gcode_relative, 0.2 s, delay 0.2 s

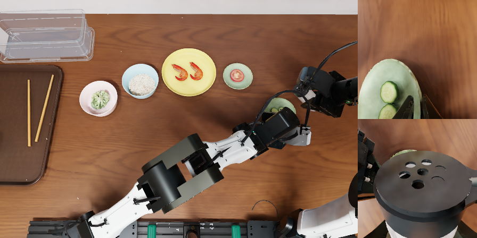R 353 -321 137, 23 32 -92, 91 -42 8, 37. L 315 -288 27, 42 -64 -64, -84 -2 -54, 7. Camera 61 35 790, 34 0 -94, 1 -100 0

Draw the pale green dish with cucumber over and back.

T1 G91 G1 X-1.0 Y10.2 Z-1.0 A-13.1 B6.1 C3.1 S0.0
T2 G91 G1 X0.0 Y0.0 Z0.0 A0.0 B0.0 C0.0 S4.5
